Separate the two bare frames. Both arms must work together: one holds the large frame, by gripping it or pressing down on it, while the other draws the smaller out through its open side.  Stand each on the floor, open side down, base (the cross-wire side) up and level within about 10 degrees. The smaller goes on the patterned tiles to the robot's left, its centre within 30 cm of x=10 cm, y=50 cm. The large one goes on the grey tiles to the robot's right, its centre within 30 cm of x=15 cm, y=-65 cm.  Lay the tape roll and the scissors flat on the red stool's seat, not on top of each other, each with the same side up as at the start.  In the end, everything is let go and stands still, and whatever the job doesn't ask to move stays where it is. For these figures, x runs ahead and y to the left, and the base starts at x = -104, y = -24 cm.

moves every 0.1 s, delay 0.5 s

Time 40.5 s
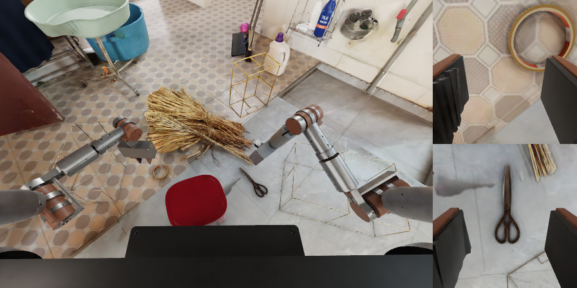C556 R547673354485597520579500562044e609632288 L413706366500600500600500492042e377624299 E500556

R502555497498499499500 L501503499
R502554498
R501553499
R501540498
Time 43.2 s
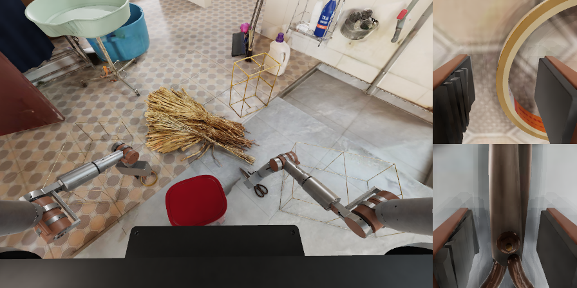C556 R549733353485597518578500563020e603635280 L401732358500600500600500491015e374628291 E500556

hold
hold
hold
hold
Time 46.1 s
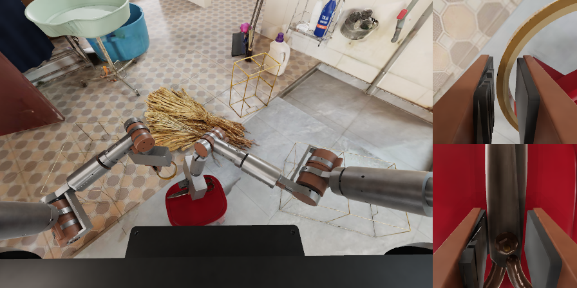C556 R474688323477597491466501594020e560612295 L438681345500600500600500490012e387631291 E500556

hold
R500500500500500500516
R500500500500500500516
R500500500500500500510
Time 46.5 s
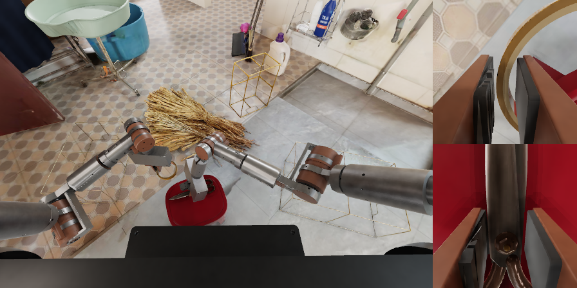C556 R474692323478597491466501594020e560611296 L438681345500600500600500490012e387631291 E500556

hold
hold
hold
hold
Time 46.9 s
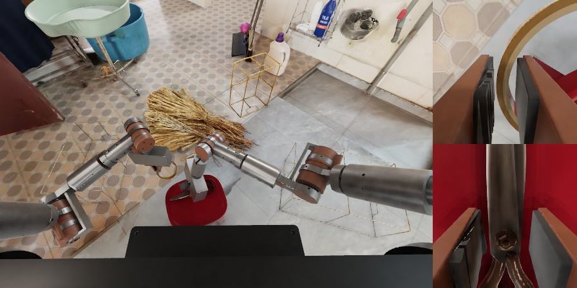C556 R474692323478597491466501594031e560611296 L438681345500600500600500490012e387631291 E500556

hold
R500492501 L505501493
R500484500 L510501485
R507476503 L519502473
R514470506 L526503464
R530477512 L529503459
R544484517 L529503459
R554489520e550510518 L529503459
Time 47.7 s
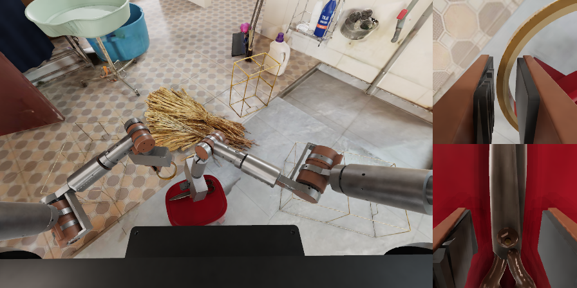C556 R474690323478597491466501594036e561611297 L439681344499600500600501491012e388631290 E500556

R555489520e551507517 L529503459
R554490520 L529503459
R550490519 L529503460
R536493514 L522507468
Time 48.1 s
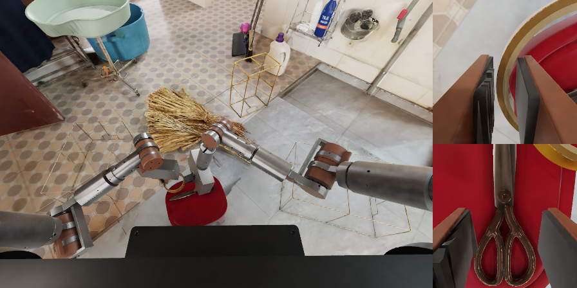C556 R483679326477597491465501594036e570613301 L449682329499600500600501491012e394635282 E500556

R524496509 L516511477
R510498504 L507516488
R504500502 L502518496
L499514500
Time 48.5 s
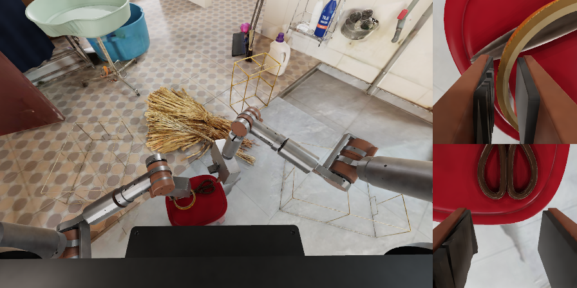C556 R507673335477597491465501594036e590617307 L463683311499600500600501491012e401639273 E500556

L499510500
L500505499
hold
hold
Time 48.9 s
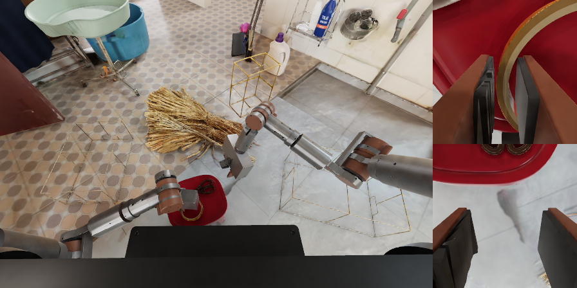C556 R513672337478597491466501594036e597617308 L467689305500600500600500491012e404640268 E500556

hold
L500500500500500500516
L500500500500500500516
L500501500500500500508
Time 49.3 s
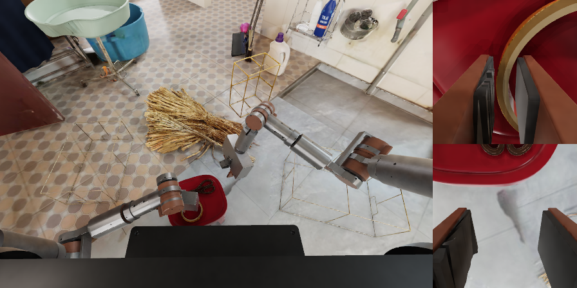C556 R513672337478597491466501594036e597617308 L467691305500600500600500491012e403640267 E500556

hold
hold
hold
hold
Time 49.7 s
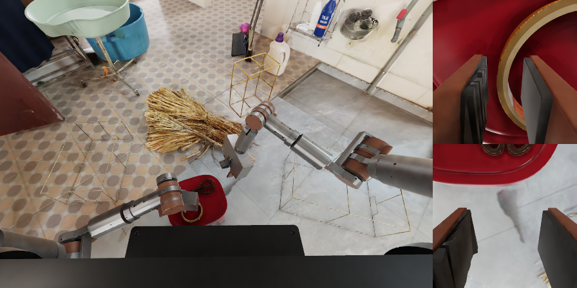C556 R513672337478597491466501594036e597617308 L467691305500600500600500491023e403640267 E500556

hold
L500490500
L500479500
L495473511
L489471521
L478477539
L470485552
L467488556
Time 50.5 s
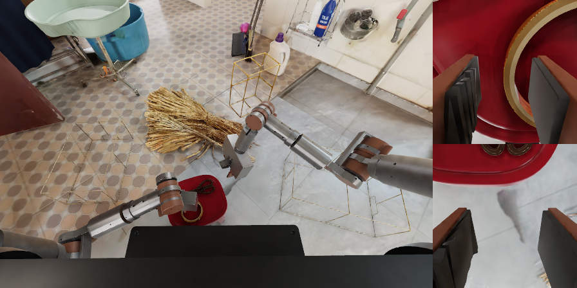C556 R513672337478597491466501594036e597617308 L466689304499600500600501491027e403640268 E500556

L468488555
L476491541
L484494527
L493497512
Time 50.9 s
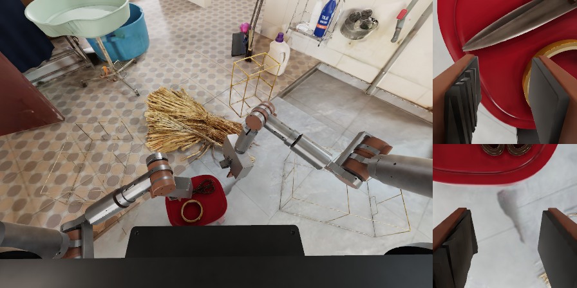C556 R513672337478597491466501594036e597617308 L460679316500600500600500490027e402637276 E500556

L498499504
hold
hold
hold
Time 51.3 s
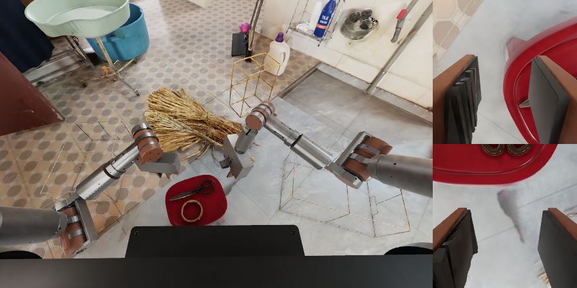C556 R513672337478597491466501594036e597617308 L448675335500600500600500491027e396633287 E500556

hold
hold
hold
hold
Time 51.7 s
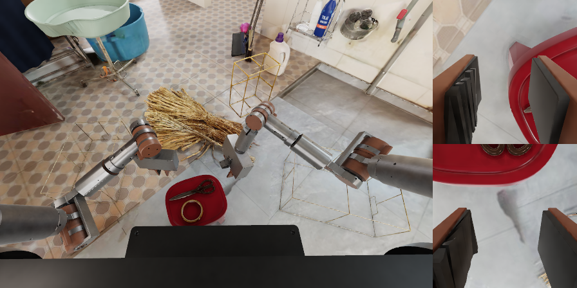C556 R513672337478597491466501594036e597617308 L447674337500600500600500491027e395632289 E500556

hold
hold
hold
hold
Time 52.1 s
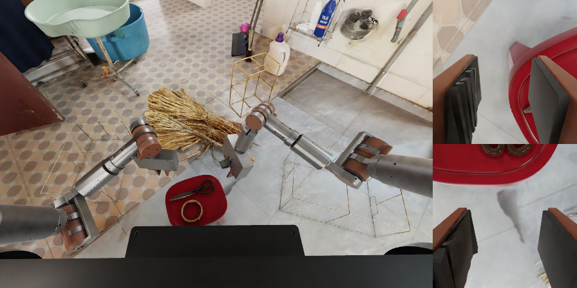C556 R513672337478597491466501594036e597617308 L447674337500600500600500491027e395632289 E500556

hold
hold
hold
hold
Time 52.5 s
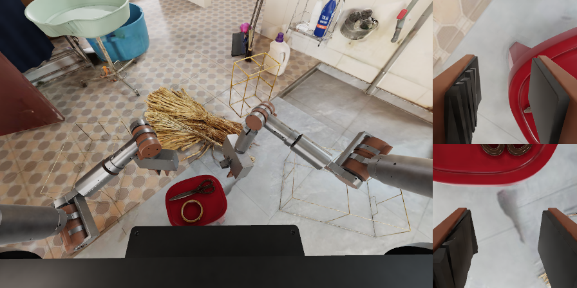C556 R513672337478597491466501594036e597617308 L447674337500600500600500491027e395632289 E500556

done
